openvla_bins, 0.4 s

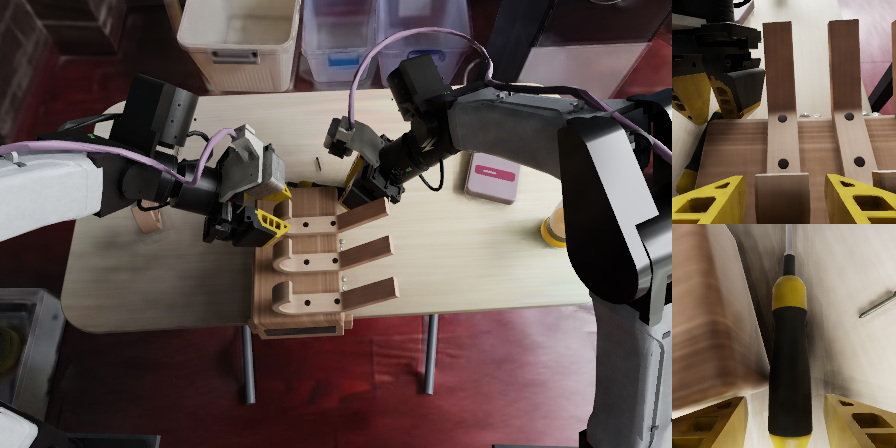R 20 -48 712, -66 36 66, 22 -75 63, 40. L -70 -16 603, 83 23 50, 4 88 -47, 40. Camera 635, -1 -46 -89

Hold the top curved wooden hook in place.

128 128 128 128 128 128 104 128 128 128 128 128 128 108
